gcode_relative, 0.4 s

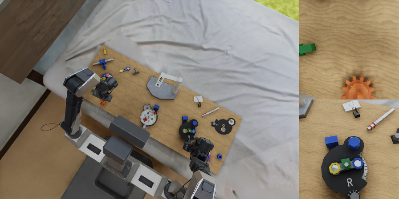R 259 -308 195, 40 11 -91, 24 -97 -1, 28. L 230 325 85, -17 19 -97, 17 -96 -22, 26. Camera 148 -81 1229, 20 11 -97, 49 -87 0

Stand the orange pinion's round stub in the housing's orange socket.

T1 G91 G1 X0.0 Y0.0 Z0.0 A0.0 B0.0 C0.0 S26.6
T2 G91 G1 X0.1 Y1.4 Z-15.4 A0.9 B-0.2 C-0.5 S25.3
